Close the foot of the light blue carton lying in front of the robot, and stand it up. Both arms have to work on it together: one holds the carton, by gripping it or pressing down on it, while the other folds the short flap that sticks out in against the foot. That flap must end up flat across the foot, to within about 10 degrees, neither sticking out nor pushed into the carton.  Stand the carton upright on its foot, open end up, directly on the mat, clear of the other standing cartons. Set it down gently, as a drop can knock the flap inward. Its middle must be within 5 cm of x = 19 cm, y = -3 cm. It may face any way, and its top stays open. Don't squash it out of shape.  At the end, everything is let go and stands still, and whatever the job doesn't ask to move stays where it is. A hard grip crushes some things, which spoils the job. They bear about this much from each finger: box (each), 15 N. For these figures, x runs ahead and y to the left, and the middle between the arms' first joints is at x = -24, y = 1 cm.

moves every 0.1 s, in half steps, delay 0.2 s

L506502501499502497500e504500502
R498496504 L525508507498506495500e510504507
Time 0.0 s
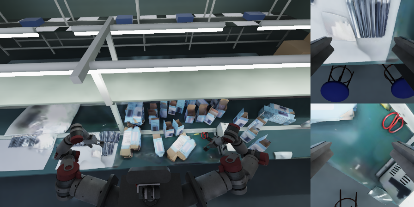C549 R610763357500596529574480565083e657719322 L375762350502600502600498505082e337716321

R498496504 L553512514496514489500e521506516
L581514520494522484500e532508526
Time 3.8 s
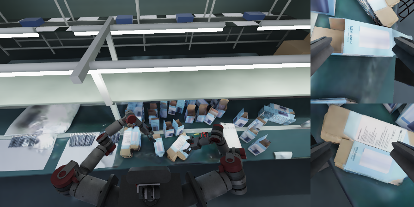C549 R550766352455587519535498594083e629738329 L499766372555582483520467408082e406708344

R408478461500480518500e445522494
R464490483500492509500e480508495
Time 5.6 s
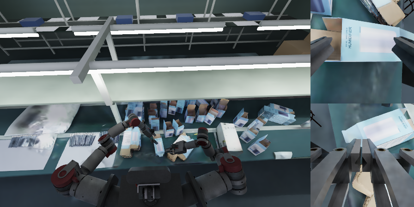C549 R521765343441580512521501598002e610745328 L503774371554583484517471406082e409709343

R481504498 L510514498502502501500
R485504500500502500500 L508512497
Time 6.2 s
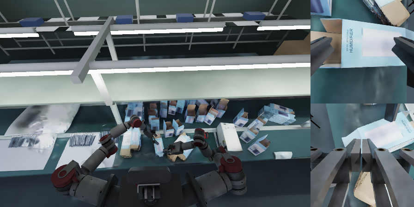C549 R516766343441580513523500597002e606746328 L506778371553583485517472405082e412709342

R489506499 L506510496e498492504
R490506498 L504510500
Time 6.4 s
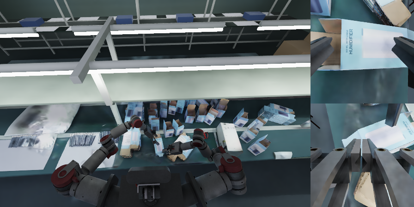C549 R515767343441580513523500597002e605746328 L507780370553583484516472405082e412709342

R492506498 L504508500
R492506498 L504506500
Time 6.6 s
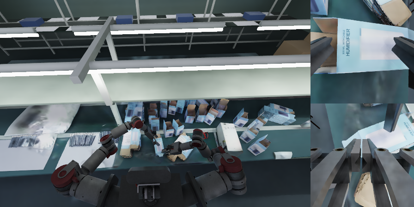C549 R514768343441580514523500597002e605746327 L507781371553583485517472405082e413708341

R494504499 L505506498
R494504499 L505504498
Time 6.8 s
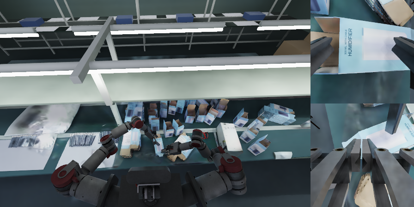C549 R513768343441580514523500597002e604747327 L507781371553583485517472405082e413708341

R494504499500502500500 L504504497
R496504498 L504504497
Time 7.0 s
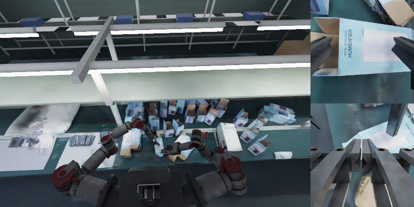C549 R512768343441580514523500597002e604747327 L508782371553583485517472405082e414708341

R496502498 L503504499
R496502498 L503504499e496492505
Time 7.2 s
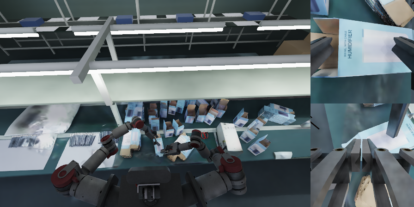C549 R512769343442580514523500597002e604747327 L508782371553583485517472405082e414708341

R496504498 L503504499e496490505
R497504501 L501504503
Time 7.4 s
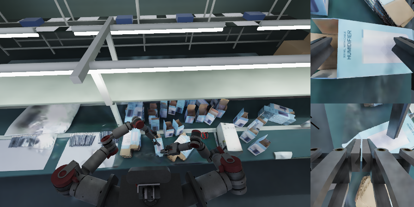C549 R511769343442580514523500597002e604747326 L509783369553583484516472405082e414708341

R497502501 L502504501
R498502499 L503504499
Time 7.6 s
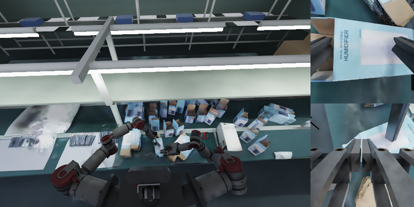C549 R511770343441580514523500597002e604747326 L509783370553583485517472405082e414708341

R498504499 L503504499
R496504498 L504502497
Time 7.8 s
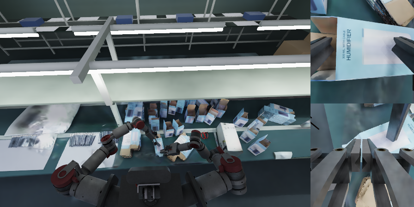C549 R511770343441580514524500597002e604747326 L509784370553583485517472405082e415707341

R496504498 L504504497
L503504499
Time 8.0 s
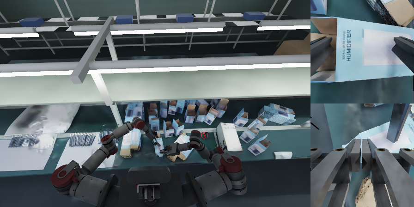C549 R511770343441580514524500597002e604748326 L509784370553583485517472405082e415708341

R498502499 L502502501
hold
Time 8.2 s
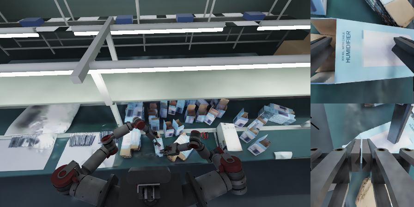C549 R510770343441580514524500597002e603748326 L510784370553583485517472405082e415708341

Le496492505
Le494492504
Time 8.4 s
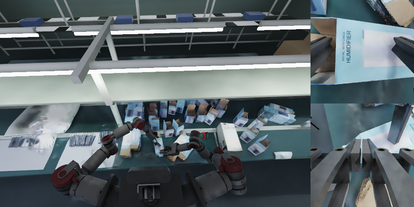C549 R510771343441580514524500597002e603748326 L510784370553583485517472405082e416707341

hold
hold
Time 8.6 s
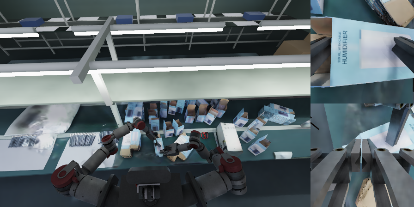C549 R510771343441580514524500597002e603748326 L510785370553583485517472406082e416707341

hold
hold
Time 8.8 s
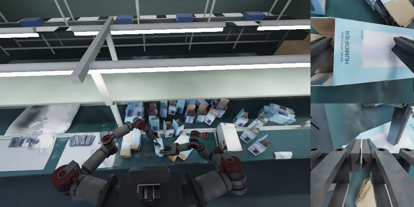C549 R510771343441580514524500597002e603748326 L510785370553583485517472405082e415707341

hold
hold
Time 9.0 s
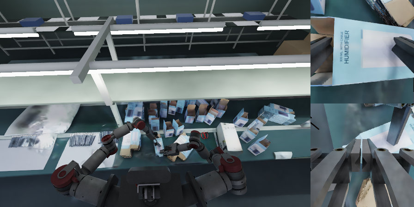C549 R510771343441580514524500597002e603748326 L510785370553583485517472405082e416707341

L501502498
L501504498
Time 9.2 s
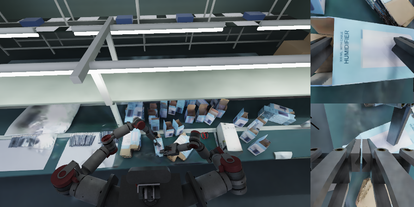C549 R510771343441580514524500597002e603748326 L510785370553583485517472405082e415707341

hold
L501504498
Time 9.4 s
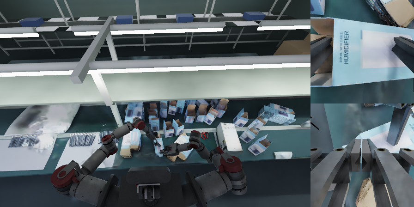C549 R510771343441580514524500597002e603748326 L510785370553583485516472405082e415707341

L501506498
hold
hold
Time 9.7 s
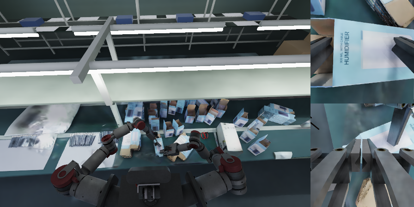C549 R510771343441580514524500597002e603748326 L510785370553583485517472405082e415707341

L500504500
L500504500
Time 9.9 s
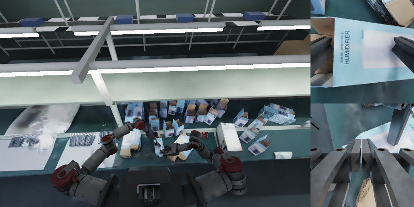C549 R510771343441580514524500597002e603748326 L510785370553583485517472405082e415707341

L501504498e494492504
L501504498e496492505
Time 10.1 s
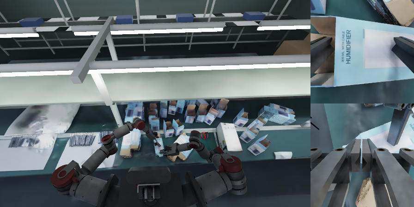C549 R510771343441580514524500597002e603748326 L510786370553583485517472405082e416707341

L500500500
L500500500
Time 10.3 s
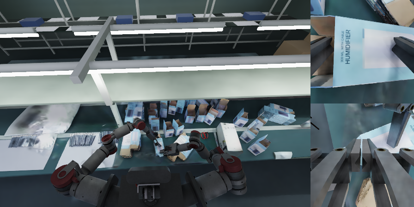C549 R510771343441580514524500597002e603748326 L511786370554583485517472405082e416706341

hold
hold
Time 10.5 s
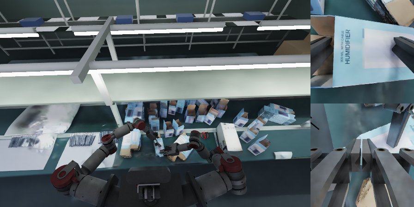C549 R510771343441580514524500597002e603748326 L511786370553583485517472405082e416706341

hold
L500502500
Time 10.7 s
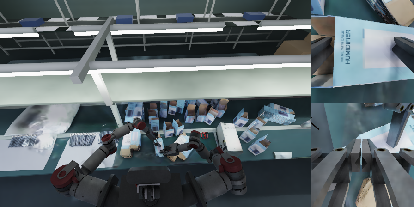C549 R510771343441580514524500597002e603748326 L511786370553583485517472405082e416706341

hold
hold
hold
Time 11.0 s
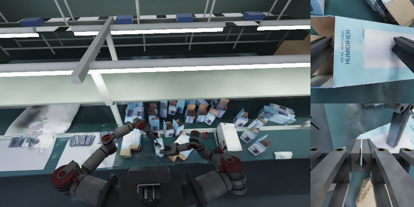C549 R510771343441580514524500597002e603748326 L511786370554583485517472405082e416706341

hold
R501510494501500503500
R502520486500502504500
R506524483500502504500
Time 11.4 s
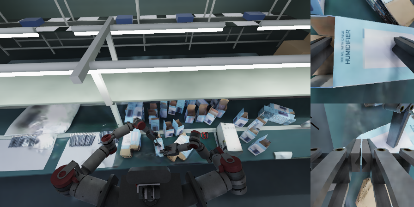C549 R509771342440579514523500597002e604749324 L511786370554583485517472405082e416706341

R503524484502504505500
R503524484501506507500
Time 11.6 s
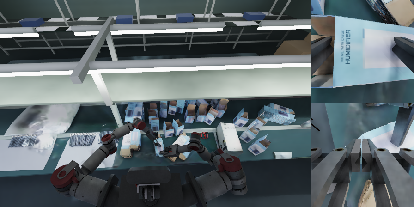C549 R510773340439578515524500597002e607750321 L511786370554583485517472405082e416706341

R503524484501506507500
R504522486500504504500
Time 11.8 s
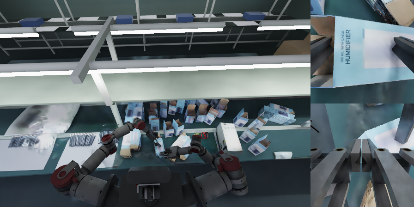C549 R510775339437576517526500597002e611752316 L511786370554583485517472405082e416706341

R501522487501504507500
R499522493503504508500
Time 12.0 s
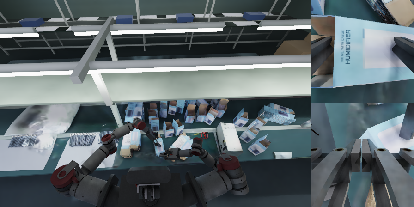C549 R510778338436574518528500596002e614754312 L511786370554583485517472405082e416706341

R502524492502504505500
R501520494500504504500
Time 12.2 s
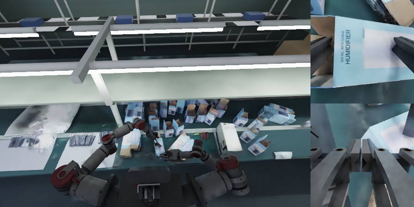C549 R509780337433572520529500596002e618755308 L511786370554583485517472405082e416706341

R501516498500504504500
R501514503500502504500e516504466
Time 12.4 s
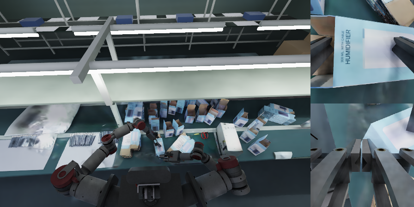C549 R509781336432570521530500595002e620755304 L511786370554583485517472405082e416706341

R500514504500502504500e515504467
R501512503500504504500
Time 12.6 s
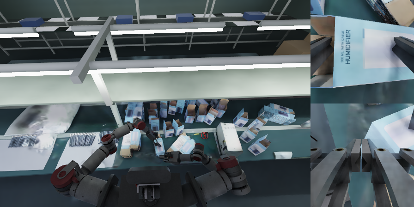C549 R509783336431569522530500595002e622756301 L511786370554583485517472405082e416706341

R501512503
R501510503501500503500
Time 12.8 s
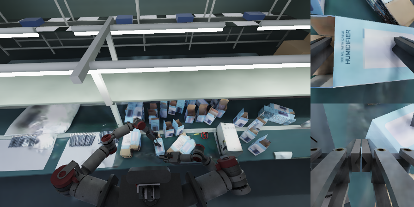C549 R509784337430568523532500595002e623756298 L511786370554583485517472405082e416706341

R501506503
R503508504499502502500
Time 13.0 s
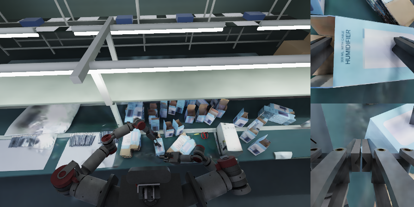C549 R509785338430567524532500595002e624756297 L511786370554583485517472405082e416706341

R501506503
R503506504501502503500
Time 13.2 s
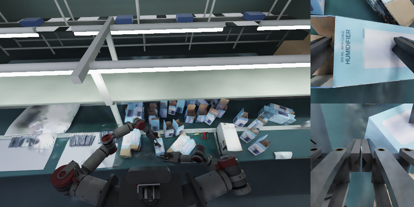C549 R509785338429566524533500595002e625755296 L511786370554583485517472405082e416706341

R503506504e505500480
R504508502
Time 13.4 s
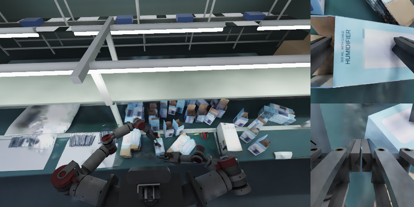C549 R509786338429565525533500594002e626755295 L511786370554583485517472405082e416706341

R501506503
hold
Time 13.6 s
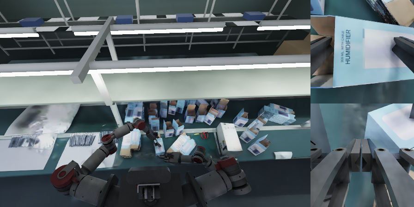C549 R510787338429566525533500594002e627755294 L511786370554583485517472405082e416706341

R501502503501500503500
hold
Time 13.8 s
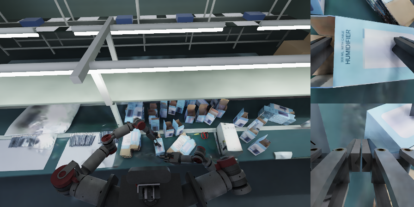C549 R510788338429566525533500594002e627755293 L511786370554583485517472405082e416706341

R503504499
R502504501
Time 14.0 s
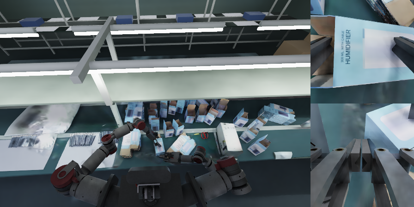C549 R510787339428565525533500594002e627755293 L511786370554583485517472405082e416706341

R502506501
R502504501e502500486
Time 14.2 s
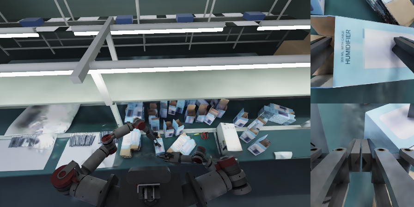C549 R510788339428564526533500594002e628755292 L511786370554583485517472405082e416706341

R502504501501502503500e501500483
R502504501
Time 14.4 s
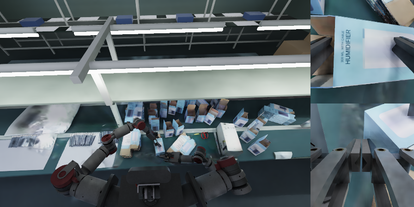C549 R510789339428565525533500594002e628755291 L511786370554583485517472405082e416706341

R504504500
R502502501
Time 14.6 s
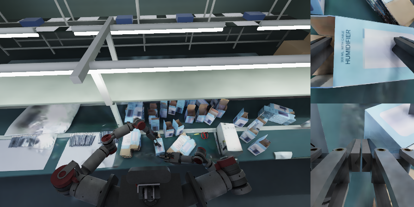C549 R510788339427563526534500594002e629755290 L511786370554583485517472405082e416706341

hold
hold
